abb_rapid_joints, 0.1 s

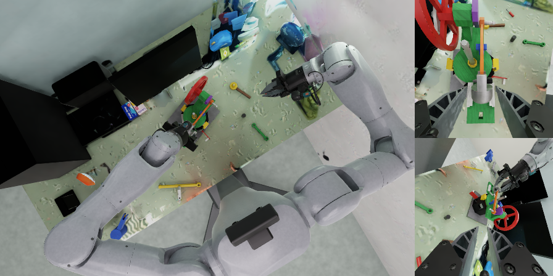R joints 58 20 -64 -102 19 -53 67, 315 -270 248, 17 81 -57, 59 38 71, 14. L joints -11 -46 33 -118 -90 39 3, 342 32 165, 14 -39 -91, -93 -37 2, 48. Camera 247 5 1154, 4 -2 -100, -50 -87 0
T_ROB_R: MoveAbsJ [57.9,19.7,-63.6,-101.9,19.0,-52.6,67.1], vmax, fine, tool0;
T_ROB_R: g_MoveTo 13.7;
T_ROB_L: MoveAbsJ [-11.5,-45.5,33.3,-118.1,-90.1,39.0,3.4], vmax, fine, tool0;
T_ROB_L: g_MoveTo 47.7;

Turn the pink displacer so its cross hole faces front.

T_ROB_R: g_MoveTo 12.7;
T_ROB_L: MoveAbsJ [-14.9,-41.4,32.3,-121.0,-90.0,42.3,0.9], vmax, fine, tool0;
T_ROB_L: g_MoveTo 48.8;
